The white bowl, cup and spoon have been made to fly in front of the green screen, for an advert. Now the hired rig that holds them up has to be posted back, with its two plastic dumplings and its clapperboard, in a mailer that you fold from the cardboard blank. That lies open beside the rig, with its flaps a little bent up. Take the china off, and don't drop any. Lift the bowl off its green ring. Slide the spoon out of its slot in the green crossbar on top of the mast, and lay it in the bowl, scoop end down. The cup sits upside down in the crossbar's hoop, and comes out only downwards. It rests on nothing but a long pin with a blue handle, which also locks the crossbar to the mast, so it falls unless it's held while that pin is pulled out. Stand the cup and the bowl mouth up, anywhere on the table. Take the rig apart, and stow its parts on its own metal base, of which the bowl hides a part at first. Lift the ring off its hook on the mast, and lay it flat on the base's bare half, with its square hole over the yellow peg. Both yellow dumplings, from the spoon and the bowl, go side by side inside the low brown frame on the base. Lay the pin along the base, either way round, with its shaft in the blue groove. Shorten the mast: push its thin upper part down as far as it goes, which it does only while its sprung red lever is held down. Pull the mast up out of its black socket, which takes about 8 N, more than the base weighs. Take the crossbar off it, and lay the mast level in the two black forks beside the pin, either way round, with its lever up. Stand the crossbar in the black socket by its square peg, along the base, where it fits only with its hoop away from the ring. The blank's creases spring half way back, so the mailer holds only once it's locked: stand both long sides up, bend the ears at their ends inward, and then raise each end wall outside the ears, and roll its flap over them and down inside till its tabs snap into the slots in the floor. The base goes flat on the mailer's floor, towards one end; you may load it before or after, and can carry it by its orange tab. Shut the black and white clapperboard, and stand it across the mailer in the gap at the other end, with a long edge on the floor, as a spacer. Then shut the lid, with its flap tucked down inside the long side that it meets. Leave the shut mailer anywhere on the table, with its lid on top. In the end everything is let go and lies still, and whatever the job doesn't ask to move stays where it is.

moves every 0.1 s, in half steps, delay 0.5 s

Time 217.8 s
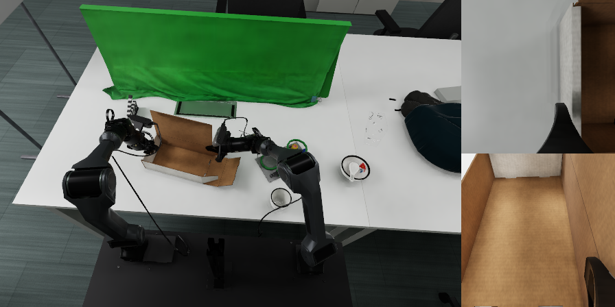C558 R485717388417551523527501596003 L427711381508596527595500469044

R515500513 L500500500
R515500513
R515500513
R515500513 L500524498
R515500513 L500548498
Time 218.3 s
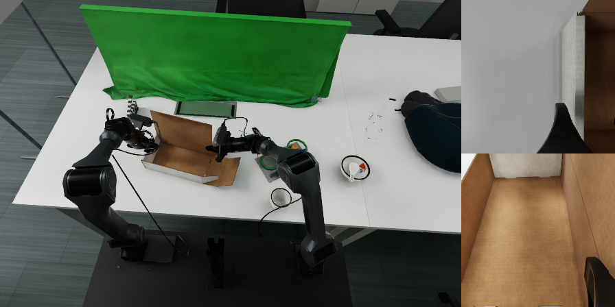C558 R485717388417551523527501596003 L426711383509595528596500471044

R515500513 L502544496
R515500513 L502548494
R515500513 L502546494
R515500513 L501548492
R515500513 L501534492
R515500513 L501528492
R515500513 L502526494
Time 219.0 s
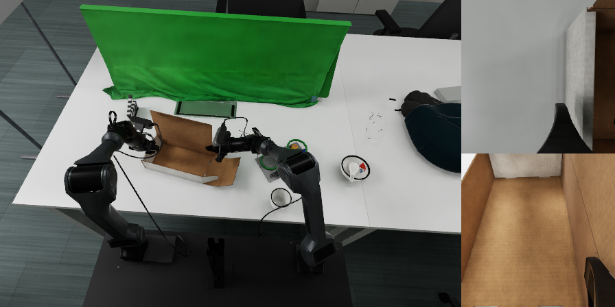C558 R485717388417551523527501596003 L426717383508595529596500472044

R515500513 L501528492
R515500513 L501528492
R515500513 L501526492
R515500513 L501524492
R515500513 L501524490
